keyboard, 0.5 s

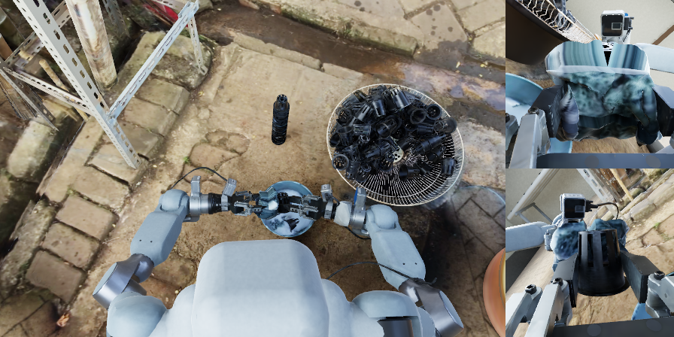R 78 1305 397, -97 7 22, 21 63 75, 40. L 30 1308 396, 100 0 2, 1 -70 -71, 65. Camera 1545, -1 93 36, 100 2 0

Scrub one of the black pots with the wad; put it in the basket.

R> a2 f12 s11 x40 L> a2 r24 w21 x41
